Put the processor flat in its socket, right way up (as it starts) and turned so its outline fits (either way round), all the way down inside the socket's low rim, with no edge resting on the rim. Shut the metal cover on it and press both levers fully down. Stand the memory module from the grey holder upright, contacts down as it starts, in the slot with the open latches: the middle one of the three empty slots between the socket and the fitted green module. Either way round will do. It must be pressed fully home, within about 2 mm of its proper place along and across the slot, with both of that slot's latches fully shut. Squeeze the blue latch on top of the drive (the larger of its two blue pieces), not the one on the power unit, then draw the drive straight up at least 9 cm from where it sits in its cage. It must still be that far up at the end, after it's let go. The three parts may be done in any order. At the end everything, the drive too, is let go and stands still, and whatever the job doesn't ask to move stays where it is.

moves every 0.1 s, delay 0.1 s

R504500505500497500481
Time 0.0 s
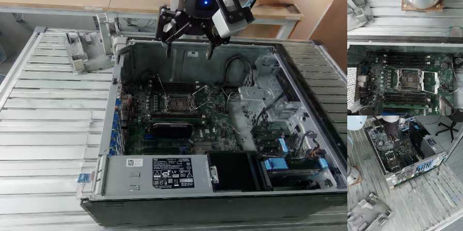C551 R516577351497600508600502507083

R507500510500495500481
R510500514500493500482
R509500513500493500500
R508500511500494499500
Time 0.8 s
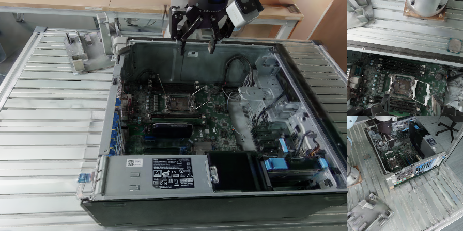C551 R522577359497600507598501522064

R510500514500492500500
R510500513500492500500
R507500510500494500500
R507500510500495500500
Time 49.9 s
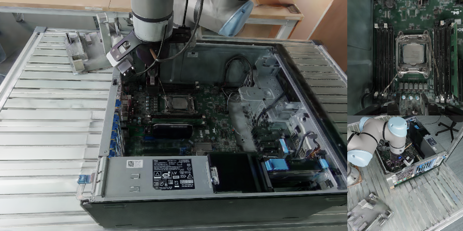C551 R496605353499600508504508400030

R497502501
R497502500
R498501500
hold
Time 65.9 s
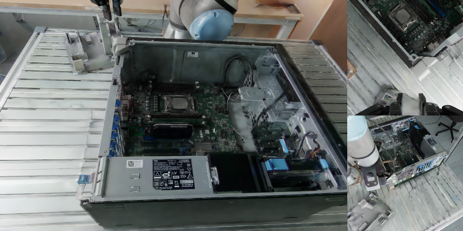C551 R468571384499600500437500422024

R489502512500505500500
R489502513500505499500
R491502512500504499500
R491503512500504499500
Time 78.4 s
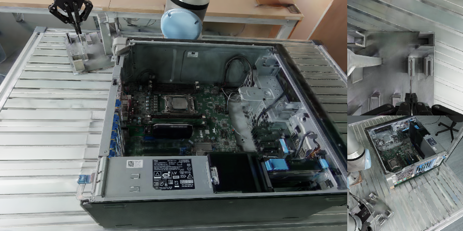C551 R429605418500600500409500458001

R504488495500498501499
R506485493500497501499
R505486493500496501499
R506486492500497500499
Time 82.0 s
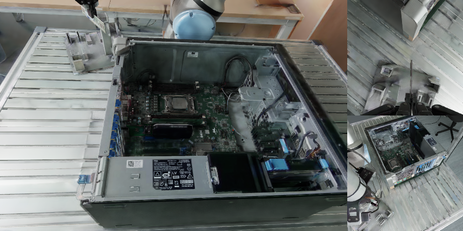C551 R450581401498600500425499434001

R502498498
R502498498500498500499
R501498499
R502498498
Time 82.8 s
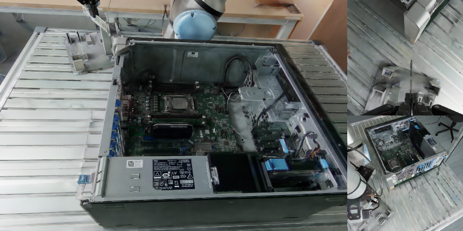C551 R452580400499600500427499432001

hold
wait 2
R504497497500499500499
R509495494501497500499
R513493492501496500499
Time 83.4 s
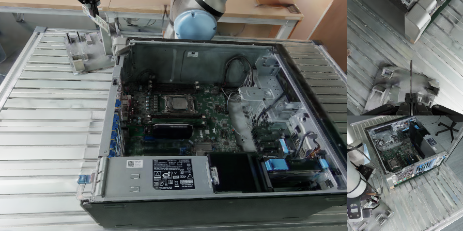C551 R453580399498600500428499431001

R513493492500496500499
R510493493500497500499
R510493493500497500499
R511493492500496501499
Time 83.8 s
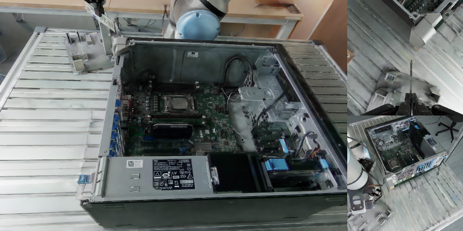C551 R457577396498600501431500427001

R513493492500496501499
R513492492500496501499
R513493492500496500499
R512492492500496500499
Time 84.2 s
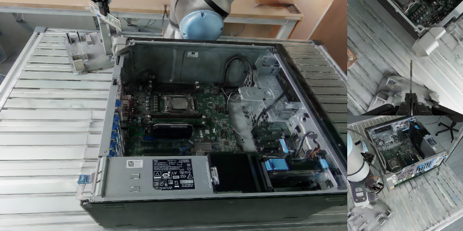C551 R462575394497600501435499424001

R512493492500496500499
R511493493500497500499
R511494493500497500499
R512494492500496500499
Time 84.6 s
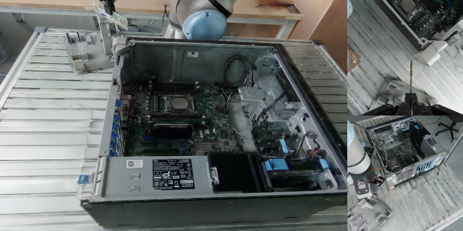C551 R466573391498600501439499421001

R513494491500496501499
R513494491500496501499
R512494491500496500499
R513495491500496500499
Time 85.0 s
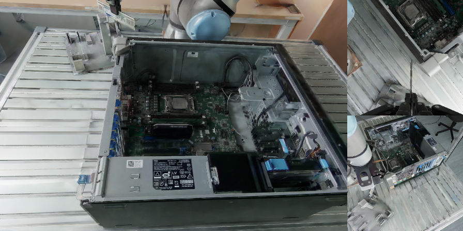C551 R471571388497600501443499418001

R512495491500496500499
R512496491500496501499
R512497491500495500499
R513498490500495500499
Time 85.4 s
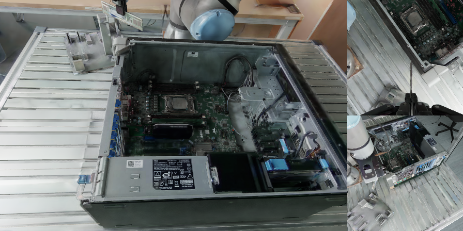C551 R475570385497600501448499415001

R513498489500495500499
R513498489500495501499
R512498489500495501499
R511498490500496500499
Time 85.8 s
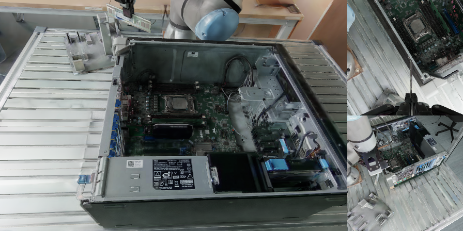C551 R480569381496600501453499411001

R511499490500496500499
R511501490500496500499
R512502489500495500499
R512502489500495500499
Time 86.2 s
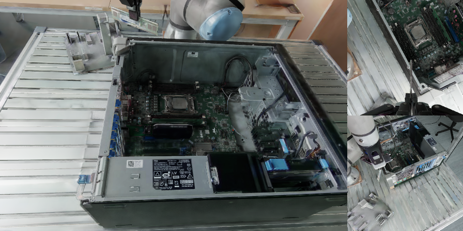C551 R484569377496600500458499409001

R512502488500495500499
R512501488500495501499
R512502489501496500499
R509501491500497500499
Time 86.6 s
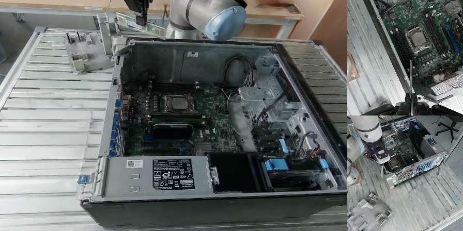C551 R489570373496600500464499407001

R509502491500496500499
R509502490500495501499
R512503488500495500499
R511504488500496500499
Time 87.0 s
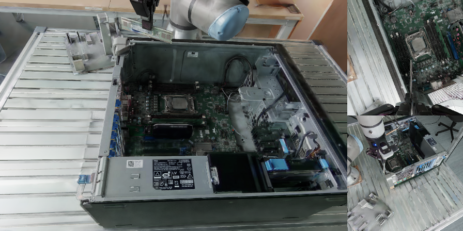C551 R492570370495600501470499405001

R512503488500495500499
R511503489500495500499
R510504489500495500499
R509506488500496500499
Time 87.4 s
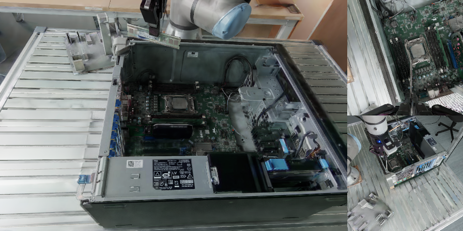C551 R496572366496600500475499403001

R509507488500495500499
R509508489500495500499
R509508489500495500499
R508507491501496500499
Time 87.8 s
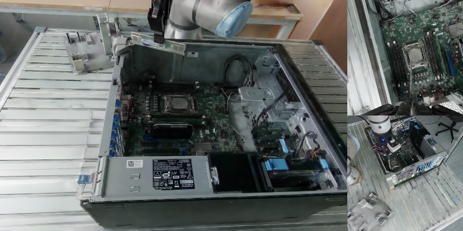C551 R500574362495600500482499402001

R507508492501496500499
R506510491500496501499
R506511489500495501499
R507512490500495500499
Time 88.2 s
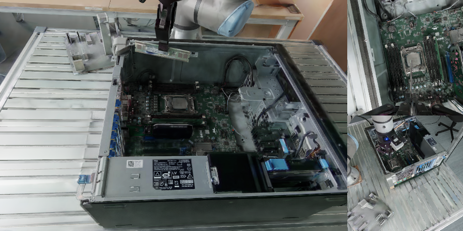C551 R502577358494600500487499401001

R507512490500495500499
R506511491500496500499
R506512491500496500499
R505512491501496500499
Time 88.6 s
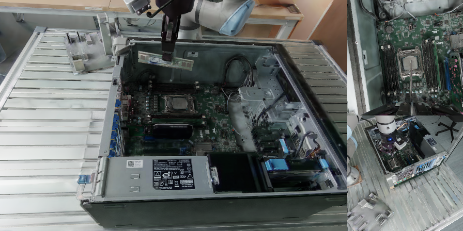C551 R504581355494600500492499400001

R506513490500495500499
R506513490500495500499
R505513491500495500499
R506513491501495500499
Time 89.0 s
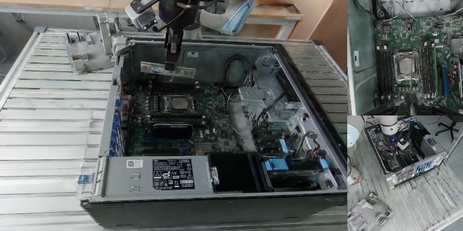C551 R506585352494600499498499400001

R505513491501495500499
R505511492500496500499
R505512492
R506512491
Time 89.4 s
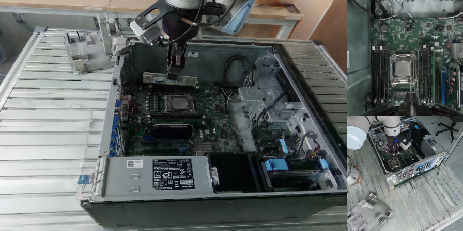C551 R507589349494600500503500400001

R506513490500499500499
R506513490
R506513491
R505513491
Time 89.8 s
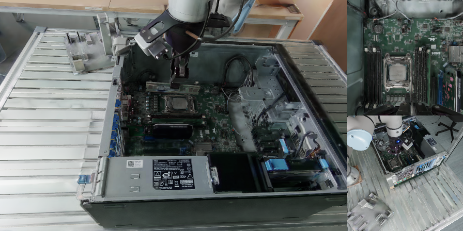C551 R510594345494600499505499400001

R505512492
R503508495
R503508496
R502508496
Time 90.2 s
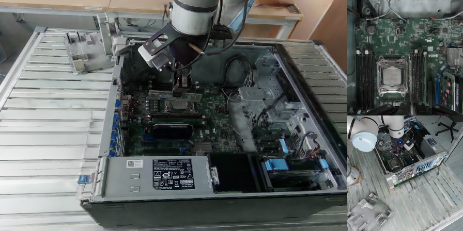C551 R511597342494600499505499400001

R503510495
R503509495
R503508496
R503507497
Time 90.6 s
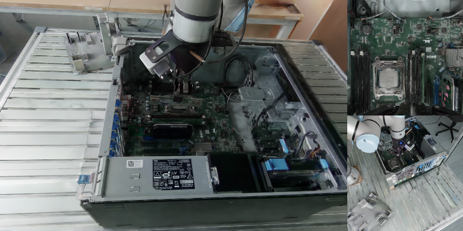C551 R512600340494600499505499400001

R502506498
R502506498
R501506499
R501506499
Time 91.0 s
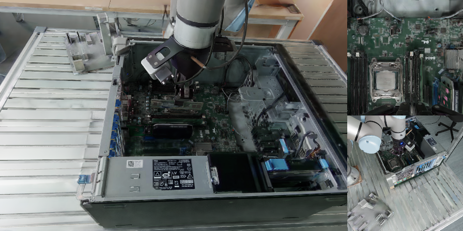C551 R513602340494600499505499400001

R500506500
R500506500
R501505500
R501504500
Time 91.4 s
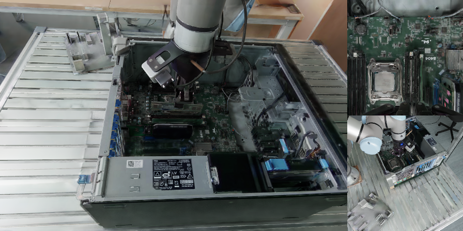C551 R513604340494600499505499400001

R501504500
R500504500
R500504500
R500503500
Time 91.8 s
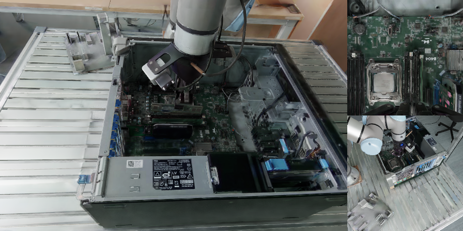C551 R513605339494600499505499400001

R500504500
R500504500
R501504500
R501503500
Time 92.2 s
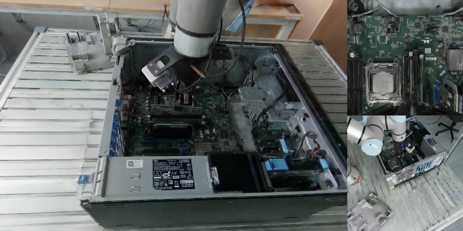C551 R513606339494600499505499400001

R501503500
R500504500
R500503500
R500502500
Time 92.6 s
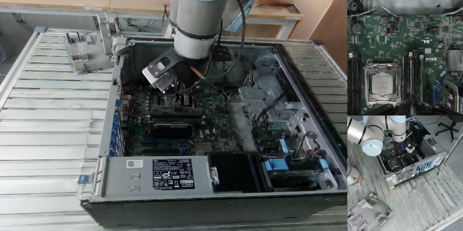C551 R513607339494600499505499400001

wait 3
R500503500
R500504501501499500499
R500505501
R500504501502500500499
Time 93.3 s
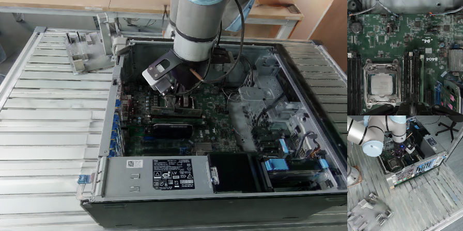C551 R513608339494600500505500400001

R500503500
R500503500
R500502499
R500503499
